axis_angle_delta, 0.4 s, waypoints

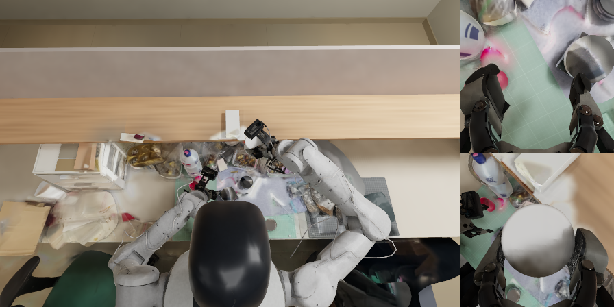R 502 -120 391, 49 51 -70, 72 -70 0, 77. L 406 68 104, 51 -26 -82, -48 -88 -2, 75. Camera 66 -11 1343, 39 -1 -92, -2 -100 1

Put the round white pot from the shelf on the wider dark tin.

right position: -8.1 2.0 -8.5; rotation: 0.04 0.48 0.88 0.3; gripper: 5.9
left position: 2.0 8.9 0.7; rotation: -0.36 -0.59 0.72 11.3; gripper: 7.4
